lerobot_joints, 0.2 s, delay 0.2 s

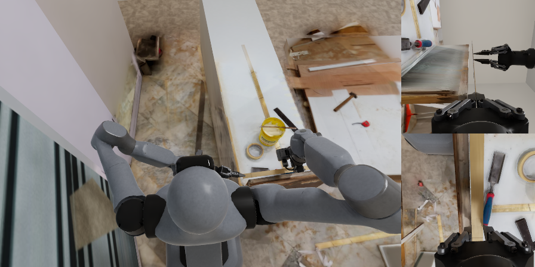R joints -48 -62 -9 137 33 -5 -48, 184 -448 215, 1 -20 -98, 100 4 0, 22. L joints 156 66 -77 -114 -149 2 36, 178 -214 204, -26 -97 0, 0 0 100, 2. Camera -124 -4 1242, 46 -3 -89, -9 -100 -2
{"right_j1.pos": -48.4, "right_j2.pos": -61.8, "right_j3.pos": -8.6, "right_j4.pos": 136.5, "right_j5.pos": 33.3, "right_j6.pos": -4.7, "right_j7.pos": -47.9, "right_grip.pos": 24, "left_j1.pos": 156.2, "left_j2.pos": 65.6, "left_j3.pos": -77.1, "left_j4.pos": -114.5, "left_j5.pos": -149.2, "left_j6.pos": 1.8, "left_j7.pos": 35.8, "left_grip.pos": 2}

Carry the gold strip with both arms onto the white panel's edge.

{"right_j1.pos": -46.6, "right_j2.pos": -62.4, "right_j3.pos": -11.5, "right_j4.pos": 137.4, "right_j5.pos": 31.9, "right_j6.pos": -2.7, "right_j7.pos": -47.2, "right_grip.pos": 0, "left_j1.pos": 156.1, "left_j2.pos": 66.5, "left_j3.pos": -75.7, "left_j4.pos": -115.7, "left_j5.pos": -149.3, "left_j6.pos": -0.3, "left_j7.pos": 36.0, "left_grip.pos": 0}
